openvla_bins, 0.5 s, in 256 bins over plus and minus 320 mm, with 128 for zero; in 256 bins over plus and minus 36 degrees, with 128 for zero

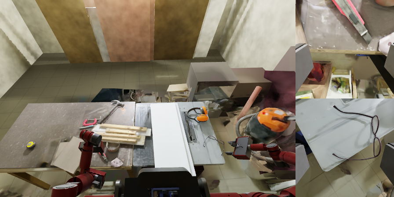R 603 367 1072, -43 31 85, 51 -69 51, 78. L -382 409 1077, 2 70 72, 100 -5 2, 78. Camera 1184, -2 -69 -72

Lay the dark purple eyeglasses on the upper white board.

135 116 159 143 117 136 254 128 128 128 128 128 128 254
